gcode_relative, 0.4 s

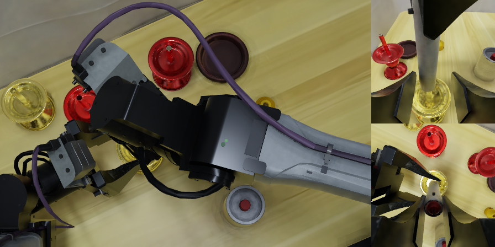R 308 20 214, 57 32 -76, 47 -88 -2, 24. L 301 27 131, 9 -99 6, -100 -9 1, 52. Camera 117 23 958, 22 -9 -97, -38 -92 0

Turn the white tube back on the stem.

T1 G91 G1 X-0.9 Y0.0 Z-7.1 A0.0 B-0.1 C0.1 S12.9
T2 G91 G1 X0.0 Y0.0 Z0.0 A0.0 B0.0 C0.0 S52.2
